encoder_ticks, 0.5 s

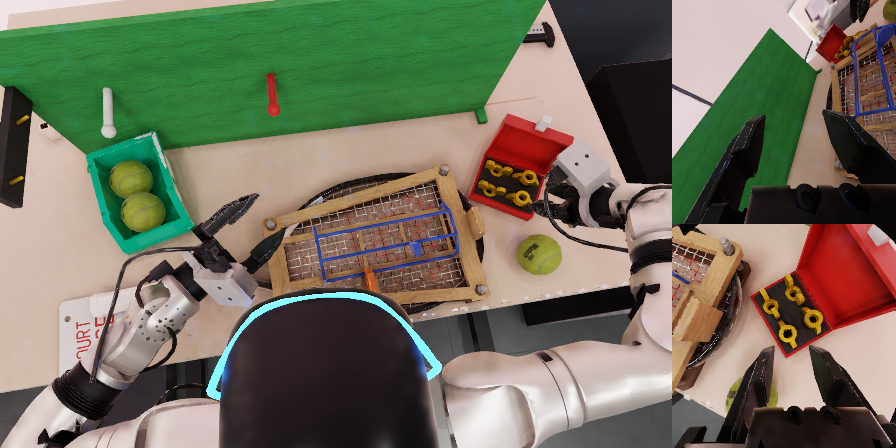R joints -31 -95 47 27 61 17 53, 265 -365 73, 46 26 -85, 51 -86 0, 38. L joints 5 71 -6 -45 -10 -5 -7, 238 66 191, 61 -79 -4, -52 -36 -78, 58. Camera 59 -4 692, 31 -4 -95, -11 -99 0
1690,968,2581,2360,2744,2240,2647,38,2109,2860,1983,1536,1930,1986,1965,58

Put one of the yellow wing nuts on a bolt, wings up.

1691,967,2581,2360,2747,2240,2647,37,2110,2855,1975,1535,1933,1988,1965,58
